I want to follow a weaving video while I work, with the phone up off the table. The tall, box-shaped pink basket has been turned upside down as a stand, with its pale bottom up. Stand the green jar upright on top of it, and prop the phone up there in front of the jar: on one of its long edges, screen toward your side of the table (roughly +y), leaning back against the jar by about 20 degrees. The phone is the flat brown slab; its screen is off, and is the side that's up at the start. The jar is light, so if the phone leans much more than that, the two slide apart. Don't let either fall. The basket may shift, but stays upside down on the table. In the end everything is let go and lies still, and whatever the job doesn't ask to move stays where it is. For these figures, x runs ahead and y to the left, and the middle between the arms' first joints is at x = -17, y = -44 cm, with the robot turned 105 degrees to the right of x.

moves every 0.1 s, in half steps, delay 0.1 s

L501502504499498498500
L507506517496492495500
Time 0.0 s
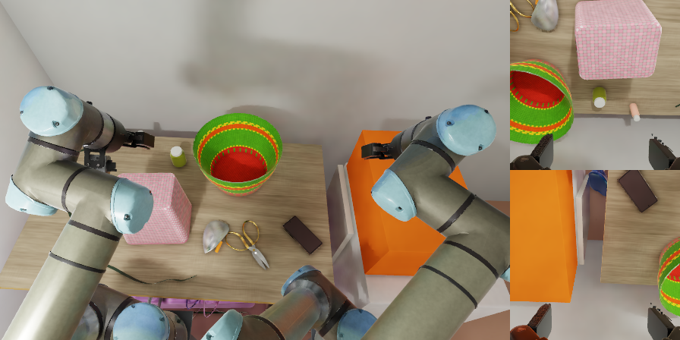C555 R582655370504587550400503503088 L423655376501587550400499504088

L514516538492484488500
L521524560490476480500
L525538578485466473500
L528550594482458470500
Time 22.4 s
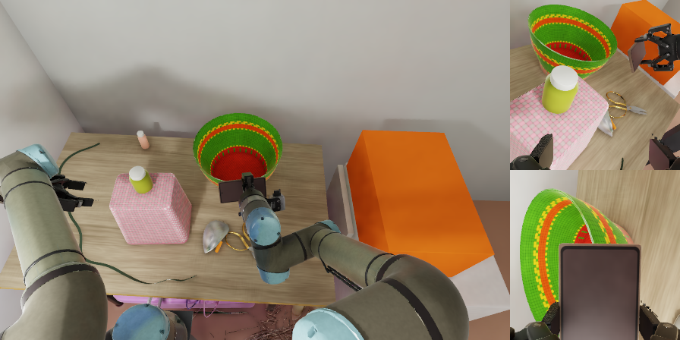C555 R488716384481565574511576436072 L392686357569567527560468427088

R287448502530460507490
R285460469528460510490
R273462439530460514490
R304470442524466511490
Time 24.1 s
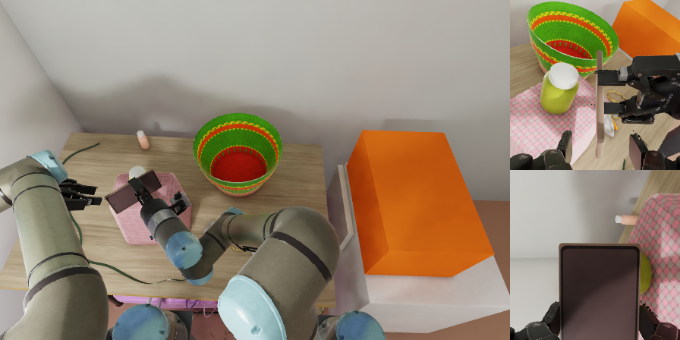C555 R414701372440533573521594475072 L395690358569567527560468427056

L514510506500500500484
L516514505500500500485
L516512505500500500489
L514510504500500500491
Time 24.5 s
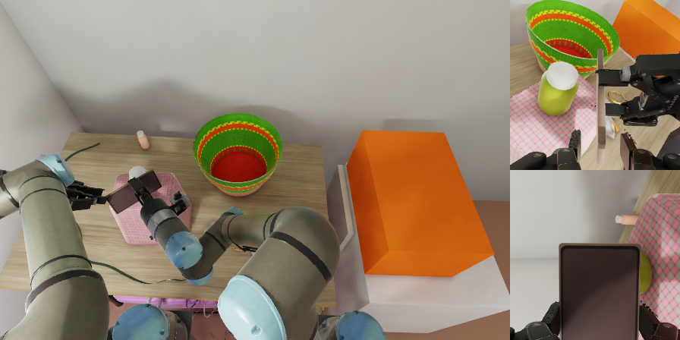C555 R414701372440533573521594475072 L397692359569567527561468427040

L514510506499500498491
L512508505
L511508503
L509508503
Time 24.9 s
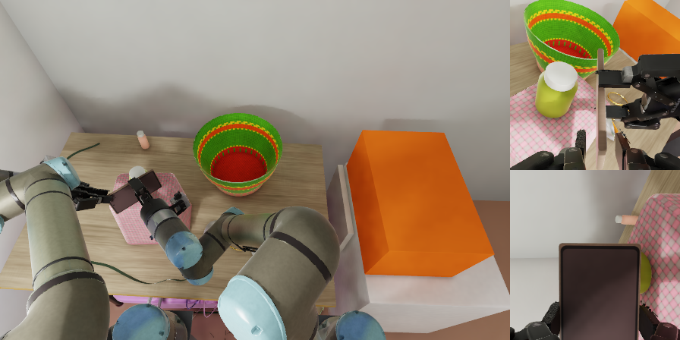C555 R414701372440533573521594475072 L399694360569567527560467427030

L509506503
L509506503
L509506501
L507506502
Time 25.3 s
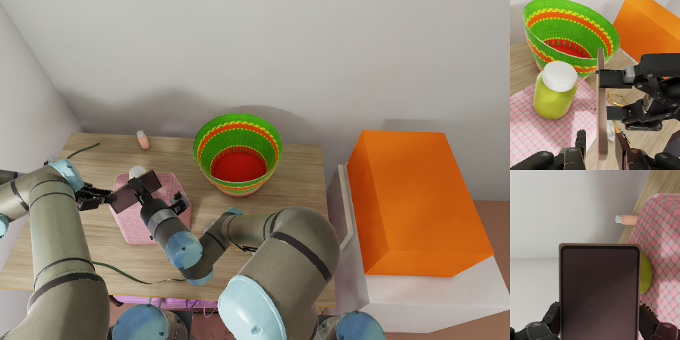C555 R414701372440533573521594475072 L400695361569567527560467428030

L507504502
L507502502
L506502500
L504502501
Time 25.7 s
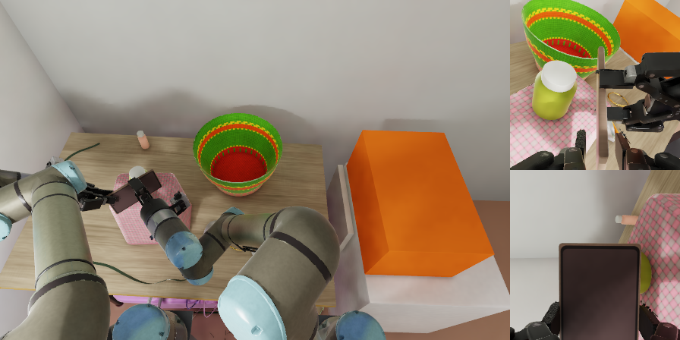C555 R414701372440533573521594475072 L401696361569567527560467428030

L504504501
L507504502
L507504502
L507502502
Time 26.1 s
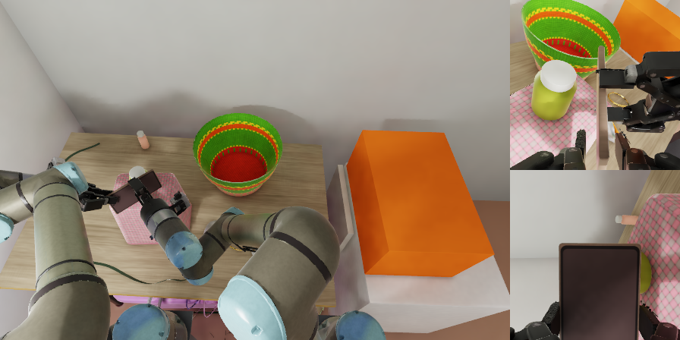C555 R414701372440533573521594475072 L402697361569567527560467428030

L504502501
L506502500
L507504502
L507504502
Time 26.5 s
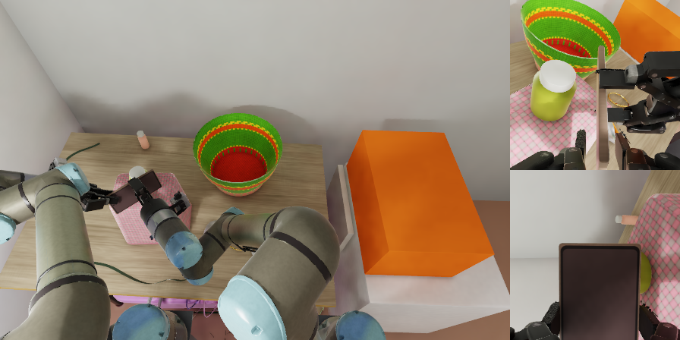C555 R414701372440533573521594475072 L402698362569567527560467428030

L504502501
L502500499500500500470
L502500499500500500470
L502500499500500500472
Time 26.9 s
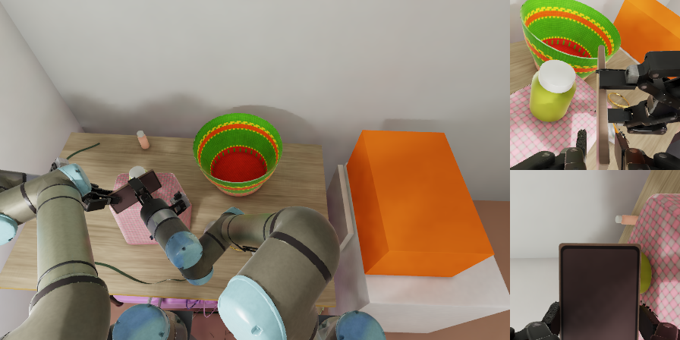C555 R414701372440533573521594475072 L403698362569567527560467427029

L502500499502500499488
L502500499500502500490
L502500499500502500490
L502500499500500500490
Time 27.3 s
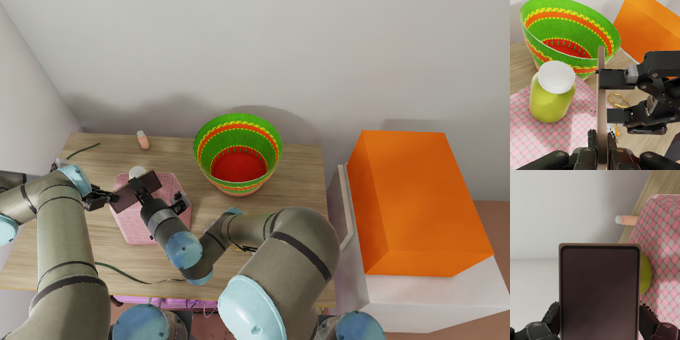C555 R414701372440533573521594475072 L403698362569567528560467427011

hold
hold
hold
hold
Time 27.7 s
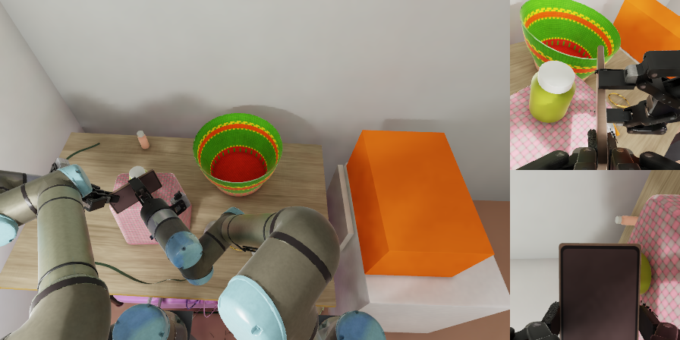C555 R414701372440533573521594475072 L403698362569567528560468427011

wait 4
R499500498500500500516
R499502498500500500516
R499502498500500500516
R500502500500500500510
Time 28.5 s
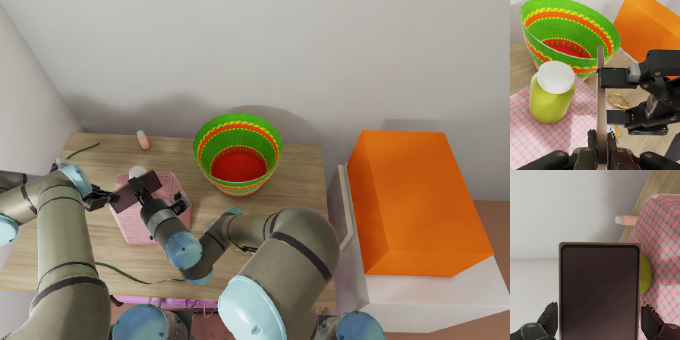C555 R414701372440533573521594475083 L403698362569566528560468427011

R506498492
R514496485
R512494486
R513494488
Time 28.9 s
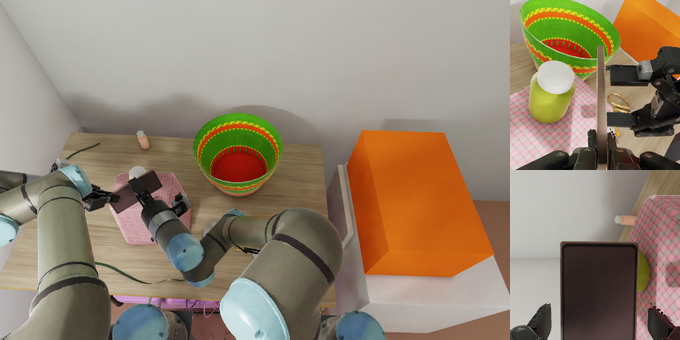C555 R415701371440533573521594475088 L403698362569566528560467427011

R510494486
R514494485
R509486489
R510476491
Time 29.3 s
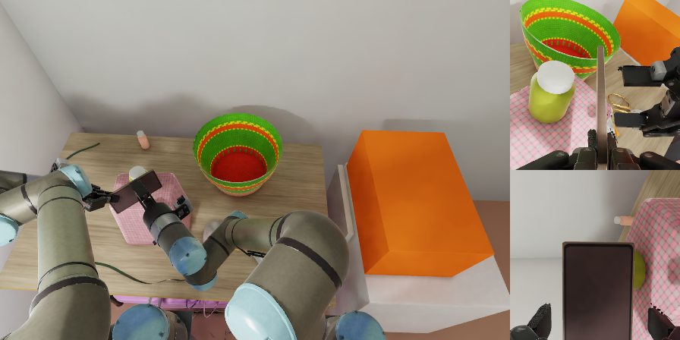C555 R417699368440533573521594475088 L403698362569566528560467427011

R508470491
R508472491
R508472491
R508472491
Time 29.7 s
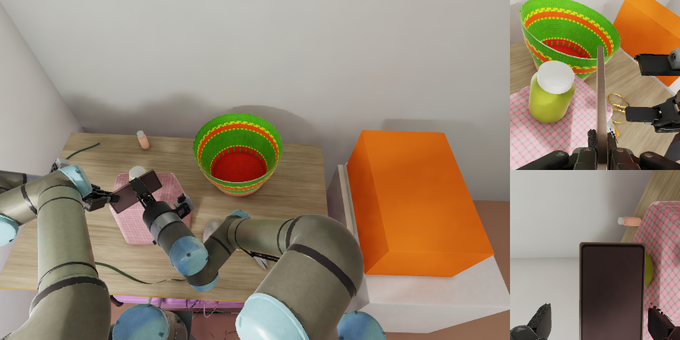C555 R419694367440533573521594475088 L403698362569566528560467427011

R506482494
R503494497
hold
hold
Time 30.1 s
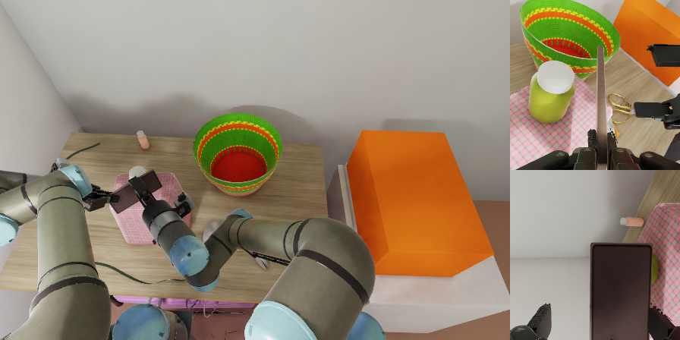C555 R419691366440533573521594475088 L403698362569566528560467427011

hold
L499504509500512500490
L497510516500522500490
L493514525500532500490
L493516523501530502490
L493514525501532502490
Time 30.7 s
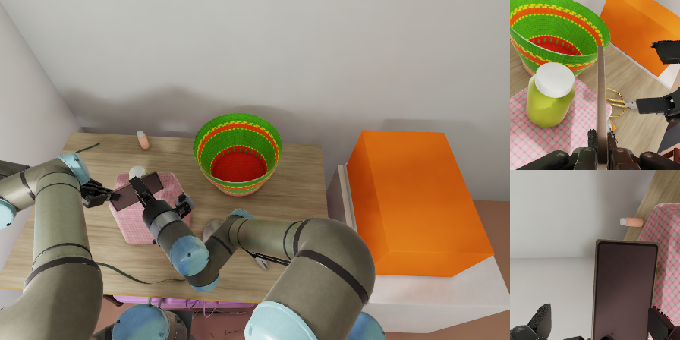C555 R420691366440533573521594475088 L403700365573566518550467420011

L495514523501530502490
L497510516500520500490
L496510514500518500490
L496510514500518500490
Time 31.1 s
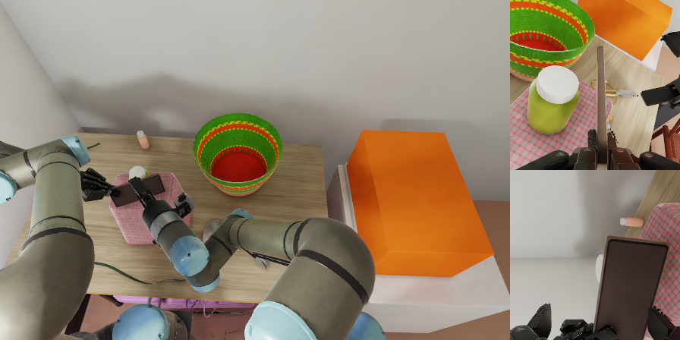C555 R420691366440533573521594475088 L402701368574567507537468413010

L495510516500522500490
L496510514500518500490
L496508514500518500490
L498508513500516500490
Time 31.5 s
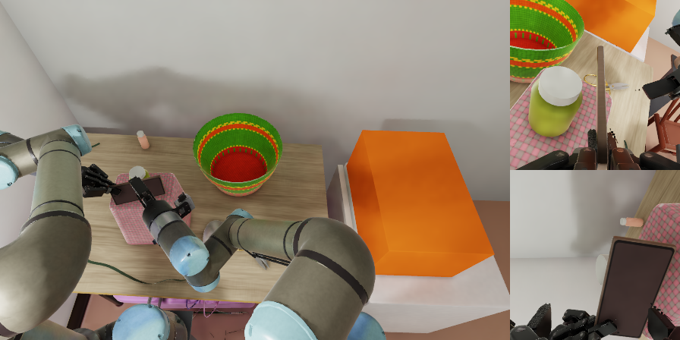C555 R420691366440533573521594475088 L401703371574567497526468409010

L497508511500516500490
L498506507500508500490
L497506505500506500490
L499508504500506500490
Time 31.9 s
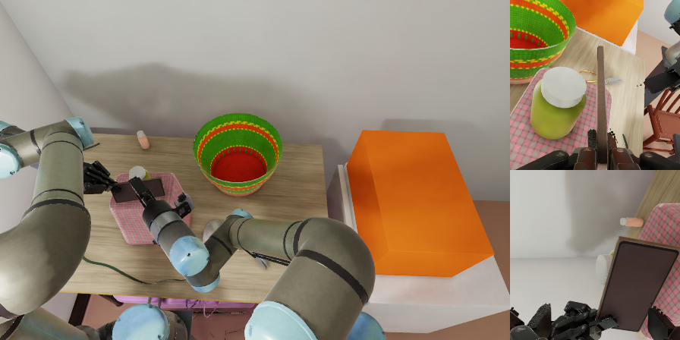C555 R420691366440533573521594475088 L400704372574567491518468407010

L498510507500508500490
L498508507501508502490
L497506505
L499506504500506500490
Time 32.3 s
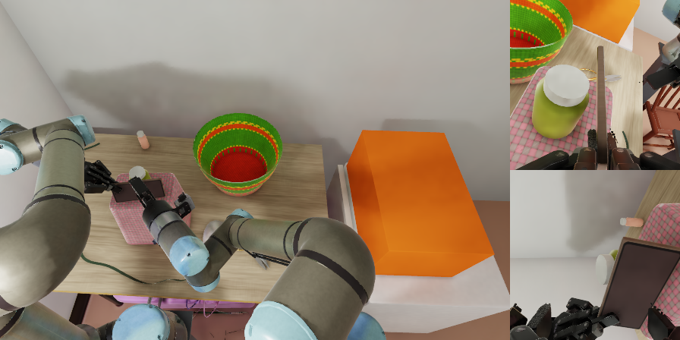C555 R420691366440533573521594475088 L400705373573567489515468406010

L499506504
L499506503
L499506503
L499506503
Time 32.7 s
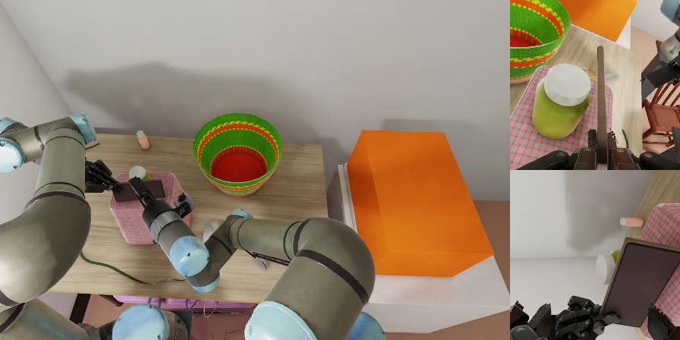C555 R420691366440533573521594475088 L400706374573567487513468406010

L501508502
L500508500
L500508500
L500508500
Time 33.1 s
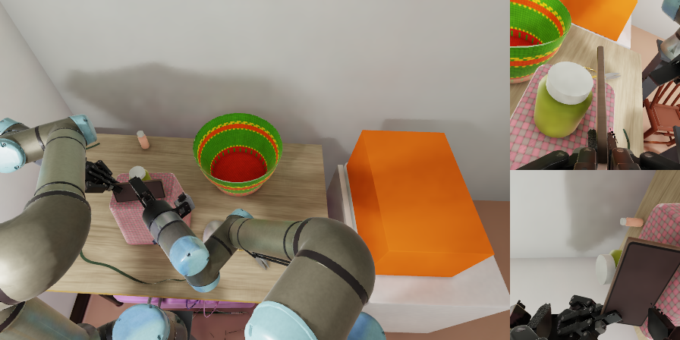C555 R420691366440533573521594475088 L400707374573567487513468406010

L501508502
L501508502
L501508502
L500508500
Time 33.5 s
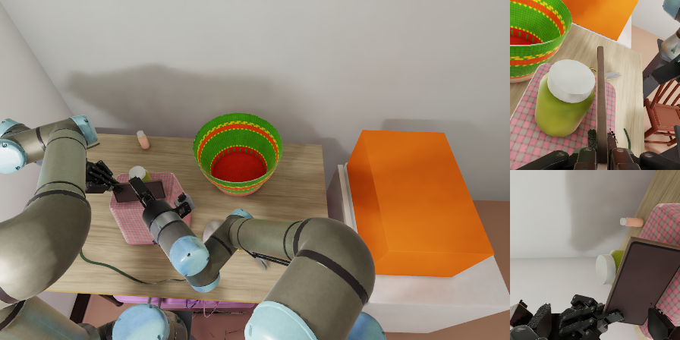C555 R420691366440533573521594475088 L400708374573567487513468406010

L500506500
hold
hold
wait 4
L500500500500500500522
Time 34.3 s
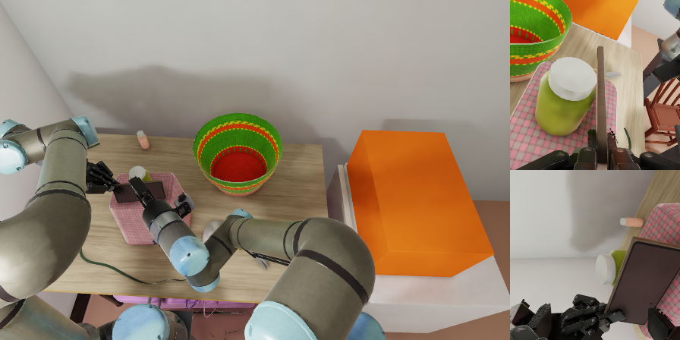C555 R420691366440533573521594475088 L400709374573567487513468406010

L500500500500500500522
L500500500500500500522
L500500500500500500511
hold
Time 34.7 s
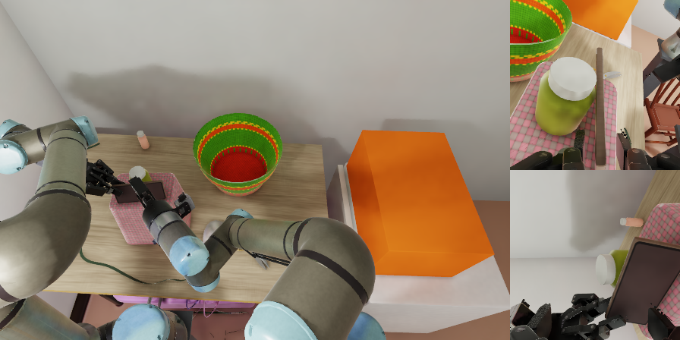C555 R420691366440533573521594475088 L400709374573567487513468406032

hold
R501494497 L492492500
R505488494 L484486503
R506484492 L476480503
R506486492 L474480504
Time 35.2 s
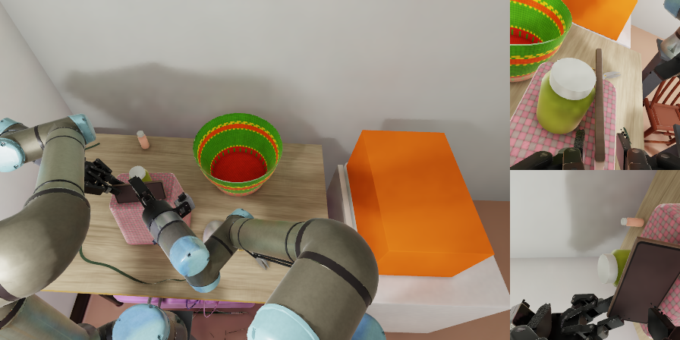C555 R420690365440533573521594475088 L399708375573567487513468406032

R506486492 L474478504
R506486494 L476478503
R506486494 L476478503
R506486494 L476478503
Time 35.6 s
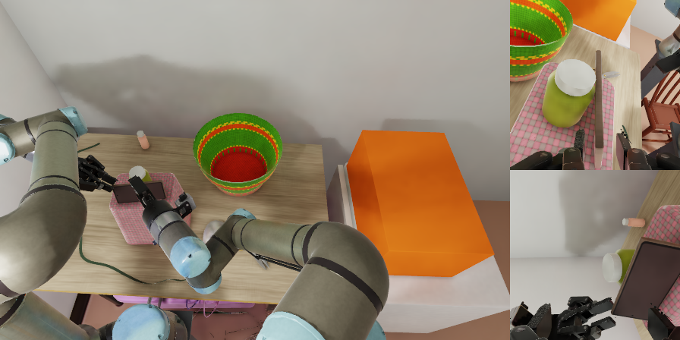C555 R421687364440533573521594475088 L394703375573567487513468406032

R505492494 L484486503
R505492494 L490484501
R505492494 L494482502
R505490496 L492478502
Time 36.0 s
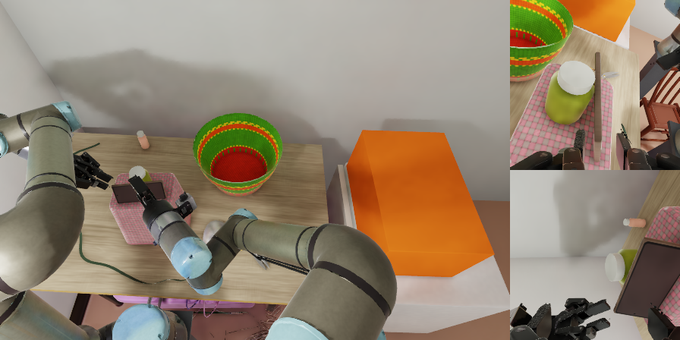C555 R422686363440533573521594475088 L392701376573567487513468406032

R503492497 L494480500
R503492497 L494482500
R503492497 L494482500
R503494497 L496484501
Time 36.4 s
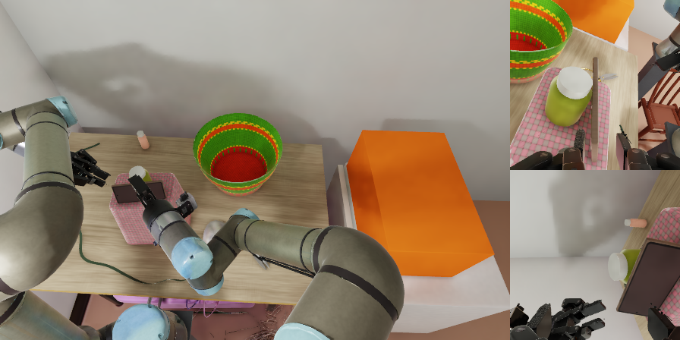C555 R423683362440533573521594475088 L391697376573567487513468406032

R503496497 L496486499
R503496497 L496486499
R501496497 L496484499
R501496497 L496486501
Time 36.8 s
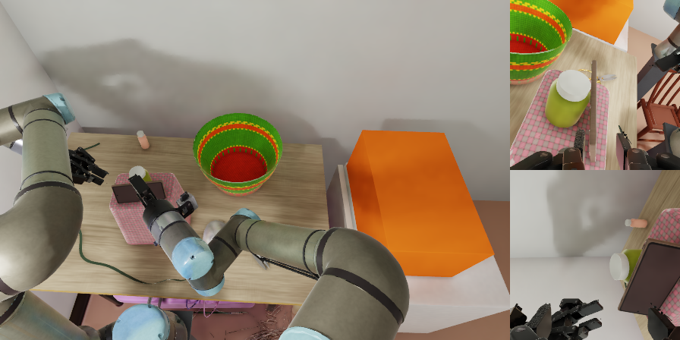C555 R423682361440533573521594475088 L390695376573567487513467406032

R501496497 L496488501
R501496497 L496488499
R501498497 L496490499
R502498499 L497492499
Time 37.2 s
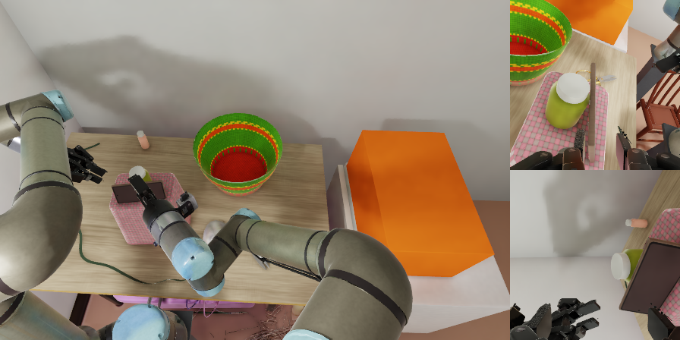C555 R423682361440533573521594475088 L390694376573567487513468406032

R502498499 L498492501
R502498499 L497492499
R502498499 L496490499
L496490499
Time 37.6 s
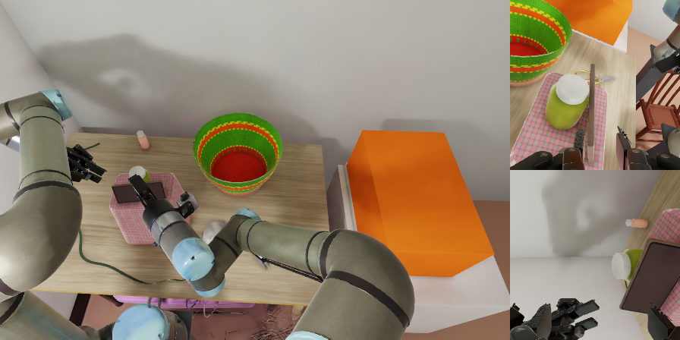C555 R424681361440533573521594475088 L390693376573567487513467406032

R502498499 L496490501
L498492501
R502498499 L497492499
R502498499 L497492499
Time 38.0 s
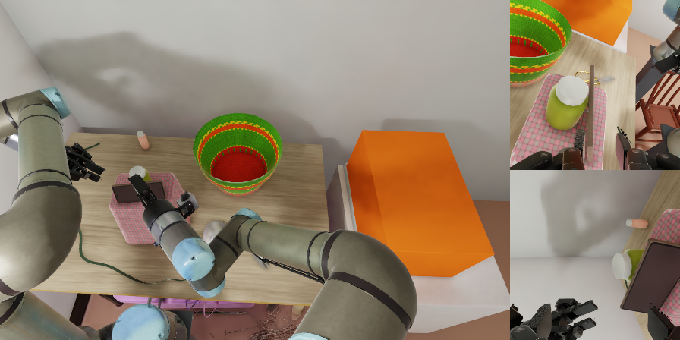C555 R424681360440533573521594475088 L390692376573567487513468406032

L496492499
R501498497 L496492501
L497494499
L498496501
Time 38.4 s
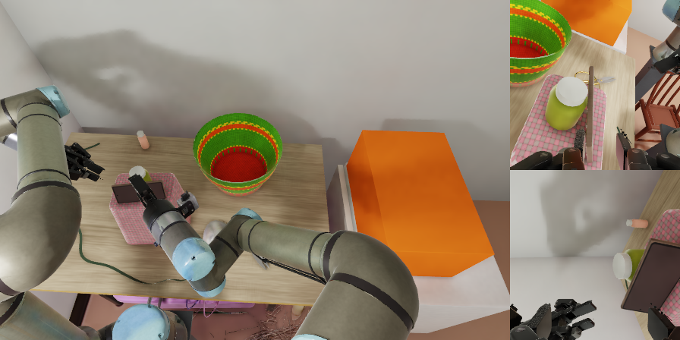C555 R424680360440533573521594475088 L389691376573567487513468406032

hold
hold
hold
hold
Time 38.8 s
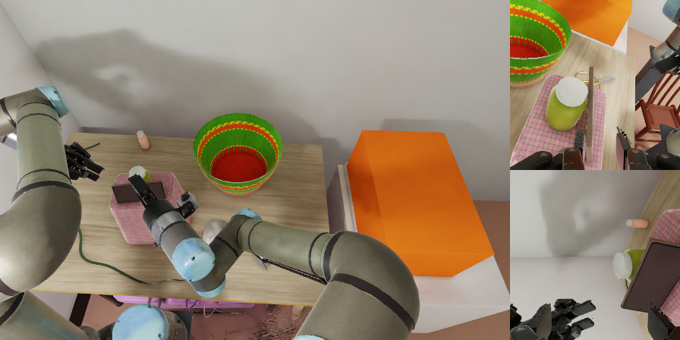C555 R424680360440533573521594475088 L389690376573567487513468406032

hold
hold
hold
hold
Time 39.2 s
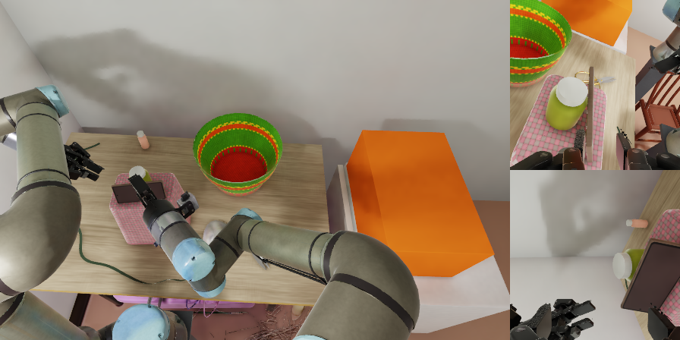C555 R424680360440533573521594475088 L389690376573567487513468406032

hold
hold
hold
hold
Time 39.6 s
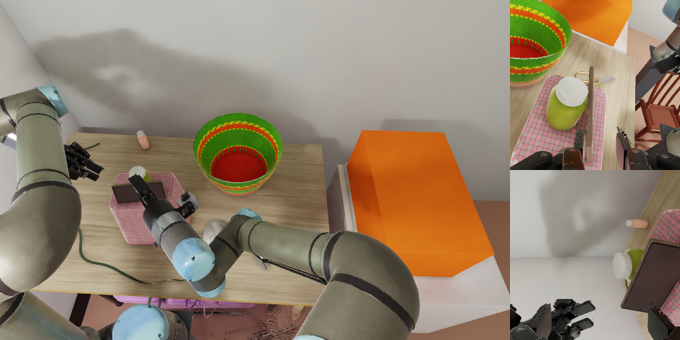C555 R424680360440533573521594475088 L389690376573567487513468406032

done
